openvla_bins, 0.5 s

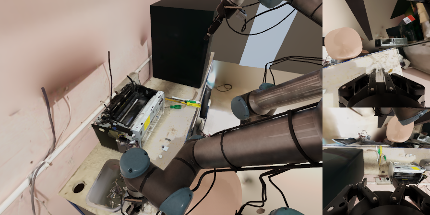R 222 -349 818, -43 55 71, -35 63 -70, 87. L -66 364 622, 0 75 67, -59 54 -60, 22. Camera 711, 0 -75 -67

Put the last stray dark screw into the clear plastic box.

128 128 128 128 128 128 254 128 130 130 128 128 128 65
